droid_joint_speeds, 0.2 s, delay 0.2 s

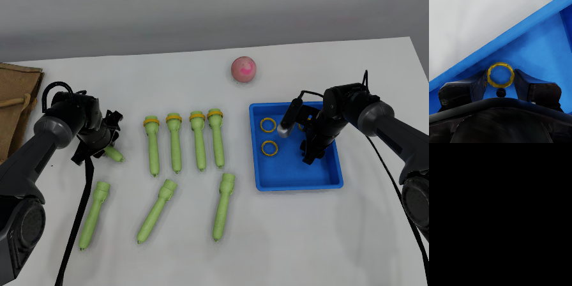R joints 2 139 -95 1 51 -50, 443 -244 16, 1 0 -100, -83 56 -1, 39. L joints -9 144 -106 9 54 -64, 481 256 16, 7 9 -99, -77 64 1, 22. Camera 166 18 747, 38 -4 -92, -8 -100 0

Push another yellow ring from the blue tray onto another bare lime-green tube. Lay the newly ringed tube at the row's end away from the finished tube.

[0.06, -0.28, 0.02, 0.22, 0.27, -0.02, 1.00, 0.00, -0.42, 0.40, -0.24, -0.07, 0.86, 1.00]
